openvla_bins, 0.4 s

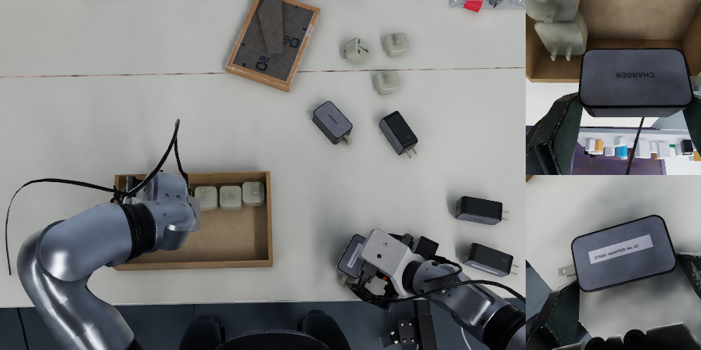R 161 140 903, -55 -7 84, 51 -81 27, 79. L -209 73 853, -50 29 82, 3 95 -31, 66. Camera 917, 0 -31 -95

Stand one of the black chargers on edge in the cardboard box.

128 128 128 128 128 128 249 127 134 146 127 128 128 174
